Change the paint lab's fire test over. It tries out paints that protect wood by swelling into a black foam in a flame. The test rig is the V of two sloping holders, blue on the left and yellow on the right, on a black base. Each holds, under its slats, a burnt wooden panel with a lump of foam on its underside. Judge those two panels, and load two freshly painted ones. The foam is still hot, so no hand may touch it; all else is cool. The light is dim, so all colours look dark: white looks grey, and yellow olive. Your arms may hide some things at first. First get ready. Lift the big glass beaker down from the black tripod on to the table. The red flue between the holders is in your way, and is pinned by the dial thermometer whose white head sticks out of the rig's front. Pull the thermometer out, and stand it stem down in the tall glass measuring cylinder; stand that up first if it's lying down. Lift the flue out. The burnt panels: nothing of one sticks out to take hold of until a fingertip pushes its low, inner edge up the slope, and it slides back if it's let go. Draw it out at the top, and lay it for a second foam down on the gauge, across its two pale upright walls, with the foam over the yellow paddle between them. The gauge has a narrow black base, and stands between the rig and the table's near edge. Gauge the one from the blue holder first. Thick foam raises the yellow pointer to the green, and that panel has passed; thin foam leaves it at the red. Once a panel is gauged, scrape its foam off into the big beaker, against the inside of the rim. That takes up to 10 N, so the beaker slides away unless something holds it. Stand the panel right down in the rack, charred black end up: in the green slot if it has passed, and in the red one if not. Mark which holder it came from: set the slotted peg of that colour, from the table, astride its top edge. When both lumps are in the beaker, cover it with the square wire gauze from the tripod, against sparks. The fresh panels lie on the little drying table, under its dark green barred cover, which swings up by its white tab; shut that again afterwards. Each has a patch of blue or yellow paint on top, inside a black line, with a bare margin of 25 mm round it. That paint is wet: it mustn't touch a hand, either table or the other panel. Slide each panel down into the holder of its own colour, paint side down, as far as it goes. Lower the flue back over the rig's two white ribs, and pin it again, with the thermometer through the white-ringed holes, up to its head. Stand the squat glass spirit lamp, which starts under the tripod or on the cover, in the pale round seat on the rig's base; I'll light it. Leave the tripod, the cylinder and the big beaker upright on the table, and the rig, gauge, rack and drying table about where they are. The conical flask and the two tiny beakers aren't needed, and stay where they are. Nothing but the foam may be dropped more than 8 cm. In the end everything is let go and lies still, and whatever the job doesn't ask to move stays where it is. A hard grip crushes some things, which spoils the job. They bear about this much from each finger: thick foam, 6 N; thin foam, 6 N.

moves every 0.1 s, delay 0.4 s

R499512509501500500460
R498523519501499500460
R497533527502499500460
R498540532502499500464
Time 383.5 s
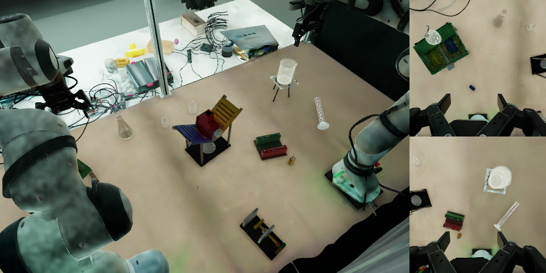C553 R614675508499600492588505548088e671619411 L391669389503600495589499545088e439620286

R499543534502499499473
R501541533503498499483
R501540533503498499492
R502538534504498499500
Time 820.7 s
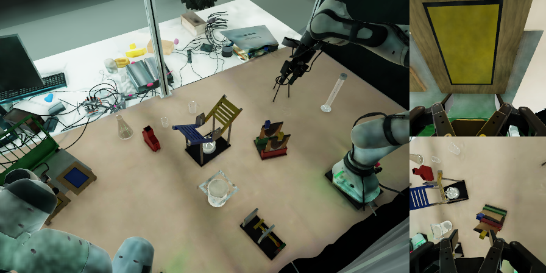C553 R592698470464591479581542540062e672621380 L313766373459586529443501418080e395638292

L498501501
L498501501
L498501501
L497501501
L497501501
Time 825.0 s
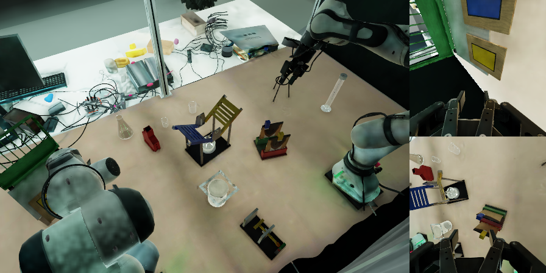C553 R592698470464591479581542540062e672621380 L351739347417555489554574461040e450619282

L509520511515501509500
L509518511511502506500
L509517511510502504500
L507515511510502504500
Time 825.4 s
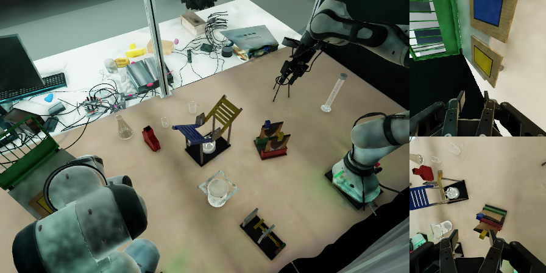C553 R592698470464591479581542540062e672621380 L354745346411545496544587477040e446620285

L507513511510502504500
L508514511509502504500
L508515511509503503500
L508515511509503503500
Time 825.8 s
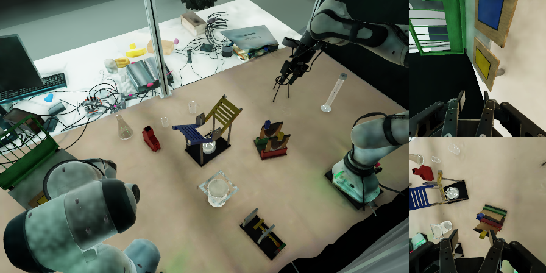C553 R592698470464591479581542540062e672621380 L356749346407537499537592487040e440621290

L507513511508503502500
L506511511506503501500
L505508511505503500500
L504505512504503499500
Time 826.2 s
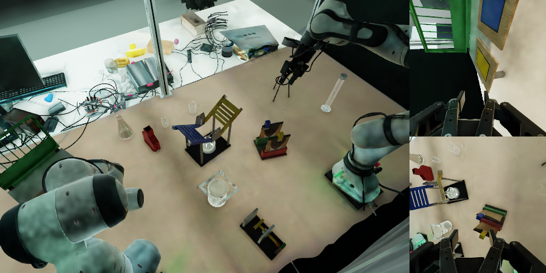C553 R592698470464591479581542540062e672621380 L356751346405532500532594493040e434622293

L504504512503503499500
L504503513503504499500
L503503511503503499500
L501503507
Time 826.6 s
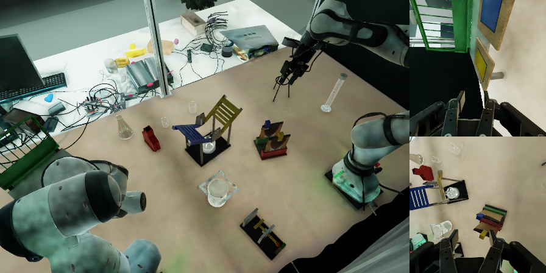C553 R592698470464591479581542540062e672621380 L357753345405530501530595497040e431623296

L500503503
L499502501
hold
hold
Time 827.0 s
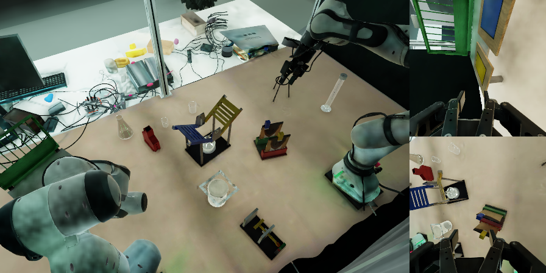C553 R592698470464591479581542540062e672621380 L358754348405530504530595498040e430623296

hold
hold
hold
hold
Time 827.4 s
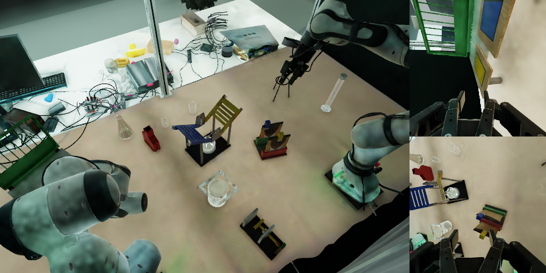C553 R592698470464591479581542540062e672621380 L358754348405530505530595499040e430624297

hold
L499508501499500505500
L498515501500500512500
L497522502500499517500
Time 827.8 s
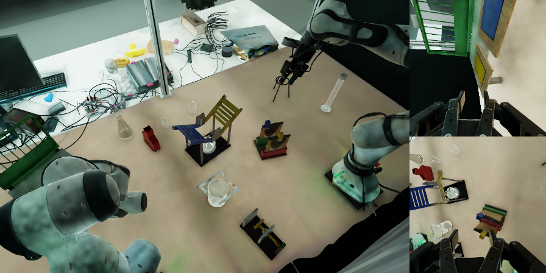C553 R592698470464591479581542540062e672621380 L358754348405530504530595499040e429624297

L499532503500499519500
L499538503500498519500
L497539503500498520500
L497530502499498515500
L498520502499499510500
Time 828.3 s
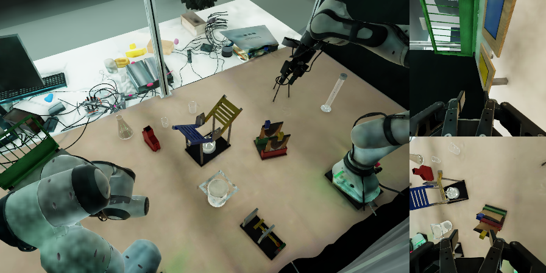C553 R592698470464591479581542540062e672621380 L357755348402519505519598500040e421629303

L498507502499499506500
L498496502500500505500
L491490502500500504500
L484489502500501504500
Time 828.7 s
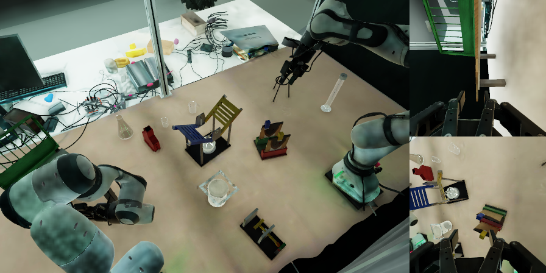C553 R592698470464591479581542540062e672621380 L357765349400504504504600500040e405646319

L481490501499501503500
L480491500499501503500
L483492499
L488493499
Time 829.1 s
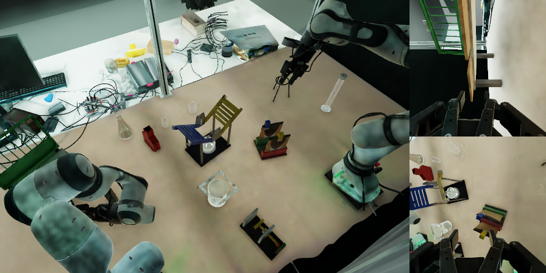C553 R592698470464591479581542540062e672621380 L356767349400502503502600501040e402651322

L489494499
L490494500
L488494500
L487494500
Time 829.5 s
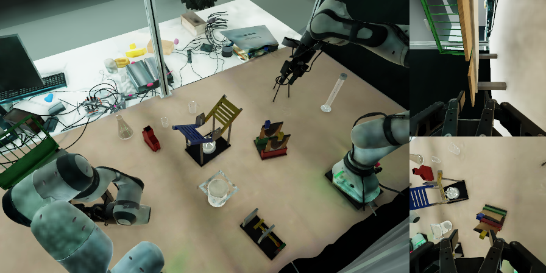C553 R592698470464591479581542540062e672621380 L351766349400500503500600501040e402652322

L488494499
L491494499
L494495499
L496495500
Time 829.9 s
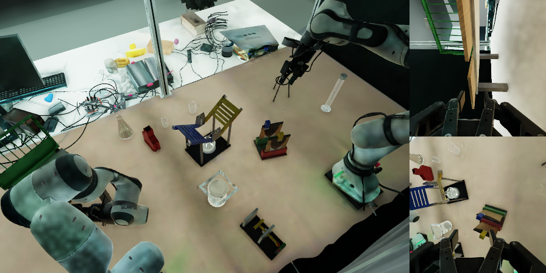C553 R592698470464591479581542540062e672621380 L348766350400499503499600502040e401652321

L497495500
L497495500
L497495499
L498495499
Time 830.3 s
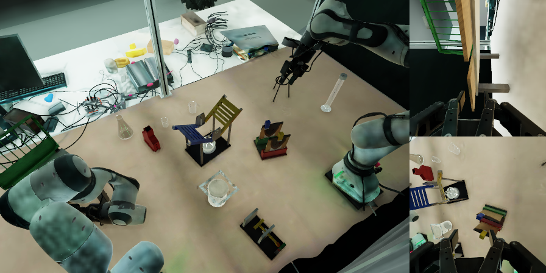C553 R592698470464591479581542540062e672621380 L346766350400499503499600502040e401651321

L499495499
L501497499499501500460
L503498498499501500460
L503500498500501500463
L503501499500500500473
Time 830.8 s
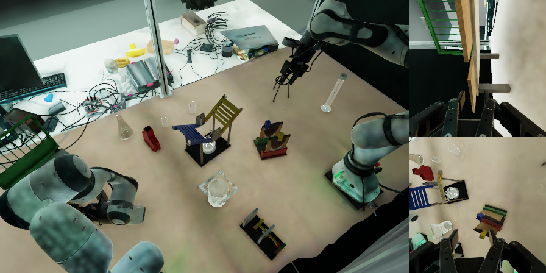C553 R592698470464591479581542540062e672621380 L345765350400499503499600500040e401650320

L502500500500500500484
L501500501501500500494
L501500501501500500495
L501500501501500500495
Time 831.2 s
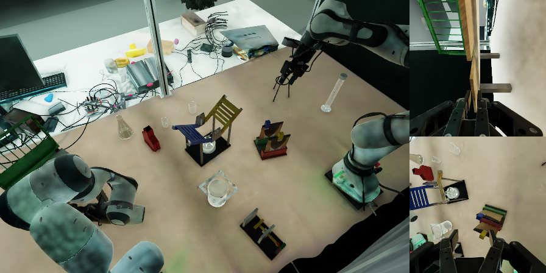C553 R591698470464591479581542540062e672621380 L345765349400500504500600499011e402649319

L501500501501500500495
hold
hold
hold
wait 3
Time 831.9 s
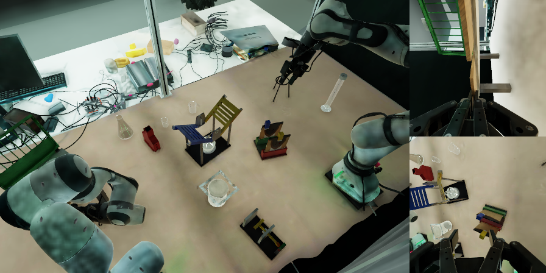C553 R591698470464591479581542540062e672621380 L346765350400500504500600499005e402649320

hold
hold
R493499498497499504500 L504486497
R487497496495498508500 L508472494
R481496495492497511500 L512458491
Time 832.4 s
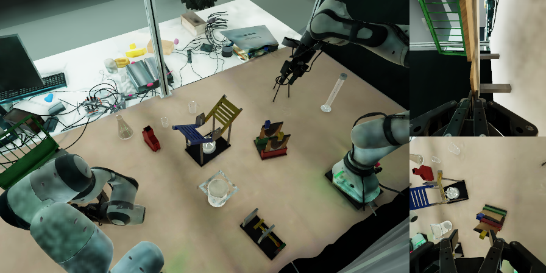C553 R591698470464591479581542540062e672621381 L346765350400500504500600500005e402649319

R484496496494496510500 L511461491
R482496496492496511500 L514457493499500497495
R479494495491495513500 L517456495498499495495
R479493494491495514500 L518457496497499494495
R478492493490494515474 L523457503497499490495
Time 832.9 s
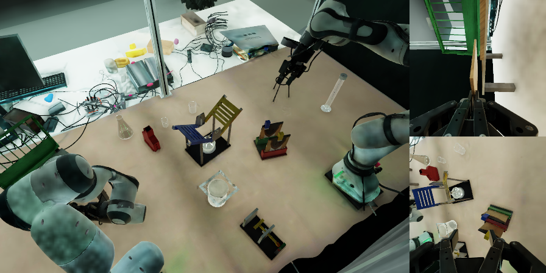C553 R588698469458588476579548538062e672621382 L348760349400500504500600501005e406644317

R477492492490494516474 L527459509498500487495
R478492492490494515477 L527462511498500486495
R477492492490494515486 L528460514498500486495
R476491492489494515500 L529460514498500485495
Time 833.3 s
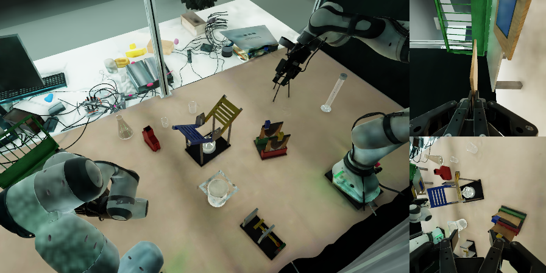C553 R582697468449580468572560536060e672620387 L353750349400506503506600502005e418633308

R478491493490495515500 L526464512498500486495
R477491494490495515500 L527464514498500486495
R476491494490495516500 L529465515498500485495
R478491494491495515500 L527469514498500485495
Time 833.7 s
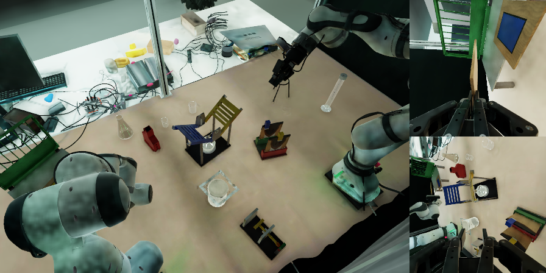C553 R575696466440569459561572533035e672619393 L362743354403523502524597502005e438622294

R477491494491495516500 L527468517499500484495
R477490494490495516500 L527468519499500483495
R478490494491495515500 L525471519498500484495
R478490495490495516500 L526472520498500483495
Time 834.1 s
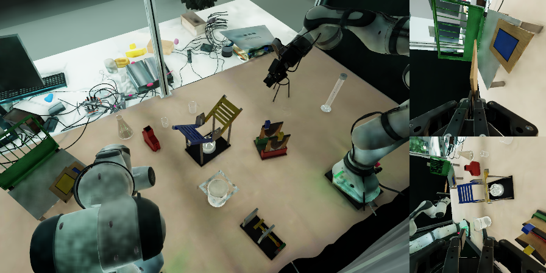C553 R568694465433556452549583527035e670619400 L372734359408540501540592503005e456620280

R477490495490495517500 L528474520498500482495
R478490496491495516500 L525477519497500482495
R478491496491495516500 L526477520497501482495
R476490496490495516500 L527477519496500481495
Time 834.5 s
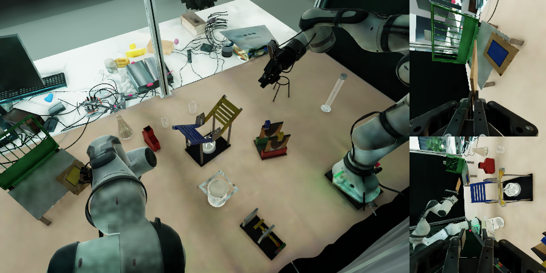C553 R562693463428542445536591521035e668619407 L381726365416555501555583505005e464621269

R478490496491496516500 L525479516496500482495
R477490496491496516500 L526478517495499482495
R476490496490496517500 L527478517495499481495
R478490495491496516500 L525480516494499482495
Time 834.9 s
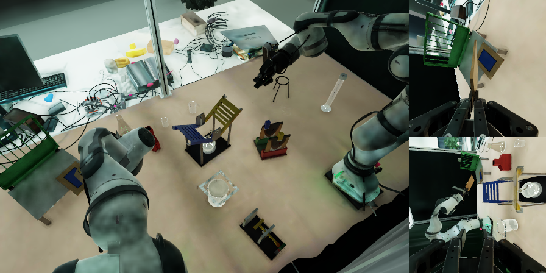C553 R555691461425526439523597513035e666620415 L391718371428569503569572506005e465622263

R484492497494496512500 L527480518494500481495
R491494499497497508500 L529481519494500480495
R496493500499498505500 L527485519494500480495
R498492500499499504500 L528484521494500479495
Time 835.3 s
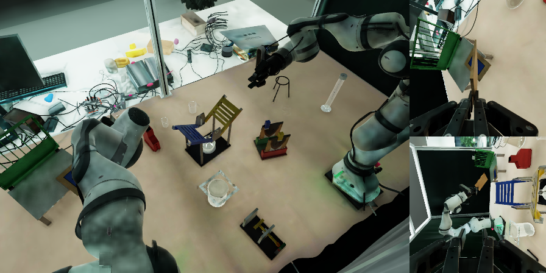C553 R548689460424509435508600504035e663623423 L400710377441581504581558507005e463621260

R499492498500500503500 L529484523493500478495
R500493498 L527486522493500480495
R500495498 L529486524494500479495
R501497498 L532486525494501477495
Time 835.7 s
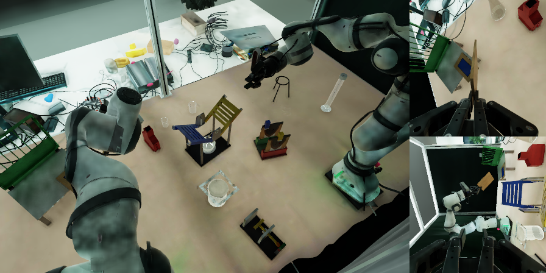C553 R545689460426502433502600500035e660625429 L409702382456590505590543508005e460621260

R501498498 L528490521494501480495
L530490522494501479495
L533491523495501477495
L528494519495502480495
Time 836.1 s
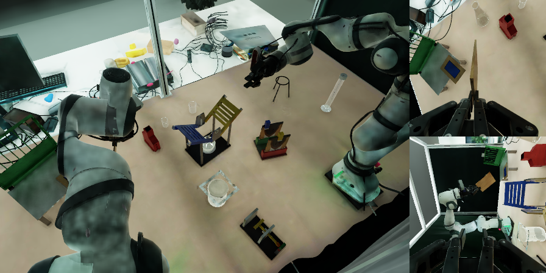C553 R545688460426500433500600500035e660625429 L419695387474596505596526509005e457620264

L530495520496502478495
L534496521496502477495
L527499517496502481495
L530501518496502479495
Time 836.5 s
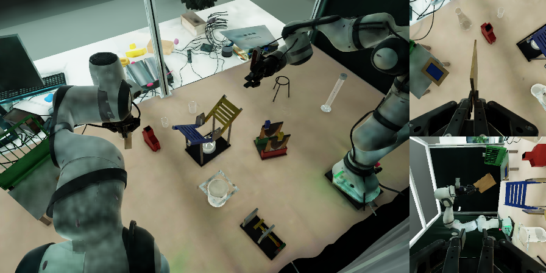C553 R545687460426500433500600500035e660625429 L429690393493600506599507509005e453619269

L535502518497502477495
L527503514497502481495
R502501500 L530505515498503479495
L535505516498503477495
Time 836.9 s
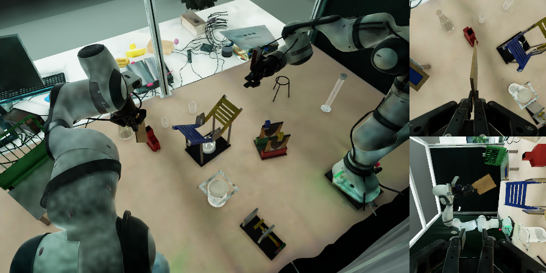C553 R545687460426500433500600500035e660625429 L438687398511599507599488510005e451619273

L527505513498503481495
L530506515498503480495
L534506517499502478495
L527506514499503482495
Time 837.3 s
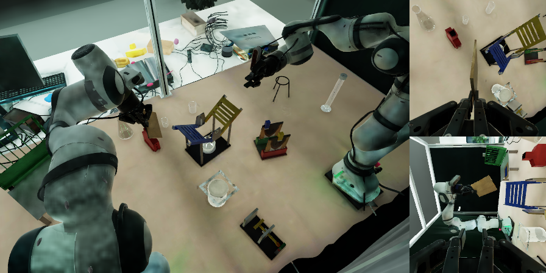C553 R545687460426500433500600500035e661625428 L448686402530595509595469510005e449619276

L530507515500503480495
L534508517500502478495
L527508514500502482495
L530510515500502480495
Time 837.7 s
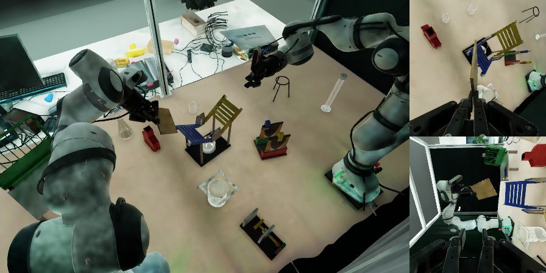C553 R545687460426500433500600500035e661625428 L458686405548587510587451509005e447619279

L534510517502501478495
L526509514501501482495
L529511515502501481495
L533510517502501479495
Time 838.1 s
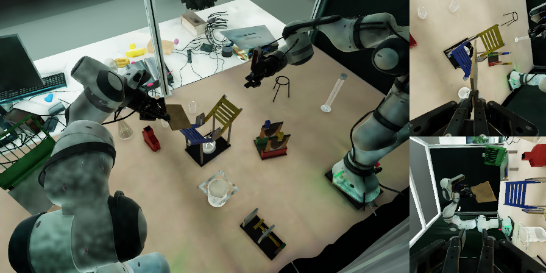C553 R545687460426500433500600500035e661625428 L468686409563577511577436508005e446619282

L526509515502501483495
L530511517502500481495
L534510519503500479495
L527509516502500483495
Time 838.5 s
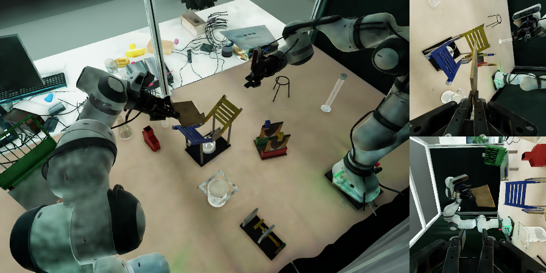C553 R545687460426500433500600500035e661625428 L477686412576563513563423507005e445620286

L531510517502500481495
L535509519503500479495
L528508515502500483495
L529509515502501482495
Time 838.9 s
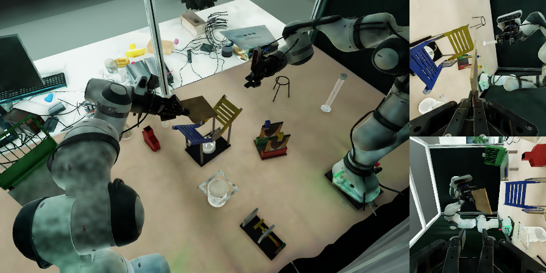C553 R545687460426500433500600500035e661625428 L487686416587548515547412506005e443620290

L527508515502500483495
L527506515503500482495
L520506511502501486495
L517505510502501488495
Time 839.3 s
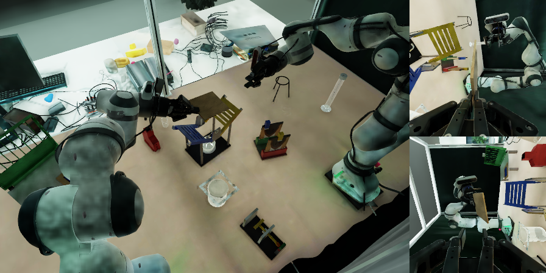C553 R545687460426500433500600500035e661625428 L496686419593532517531405504005e442622295

L514503509502501488495
L513501508502502488495
L513501507502502489495
L512502507502502490495
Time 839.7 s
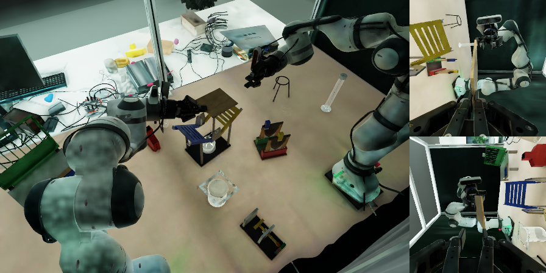C553 R545687460426500433500600500035e661625428 L503687423597519518518402503005e442623300

L511501507502502490495
L510500507502502490495
L510500508502502490495
L507500507502502492495
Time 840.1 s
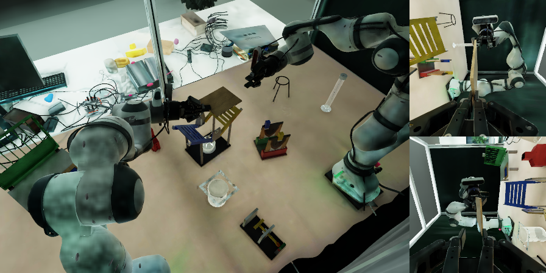C553 R545687460426500433500600500035e661625428 L507688424597511519511401502005e441625303

L505500506502502493495
L502499506502502494495
L501498506502502495495
L501498506502502495495
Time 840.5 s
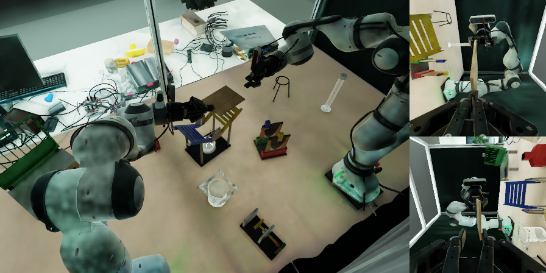C553 R545687460426500433500600500035e661625428 L510688425598506519506400502005e441625305

L501498506502502495495
L500499506501501496495
L499500505501501497495
L499500503
